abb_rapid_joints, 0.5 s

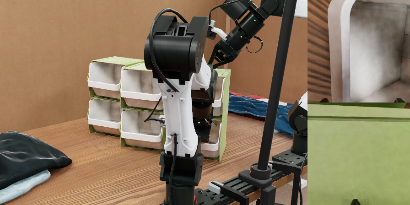R joints 35 60 67 -56 2 0, 237 -94 268, 55 36 -75, 55 -84 1, 0. L joints -58 67 27 -10 -8 -91, 182 9 85, 47 -46 -76, 43 -63 65, 44. Camera -562 789 489, 74 -61 -27, -64 -77 0
T_ROB_R: MoveAbsJ [35.1,60.5,67.1,-55.9,1.7,0.3], vmax, fine, tool0;
T_ROB_R: g_MoveTo 0.0;
T_ROB_L: MoveAbsJ [-58.4,67.1,27.4,-10.1,-8.1,-91.1], vmax, fine, tool0;
T_ROB_L: g_MoveTo 44.4;

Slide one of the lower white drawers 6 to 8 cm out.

T_ROB_R: MoveAbsJ [34.6,62.6,65.1,-57.1,0.7,-0.1], vmax, fine, tool0;
T_ROB_L: MoveAbsJ [-56.3,75.7,24.9,-2.1,-6.3,-88.1], vmax, fine, tool0;
T_ROB_L: g_MoveTo 38.6;
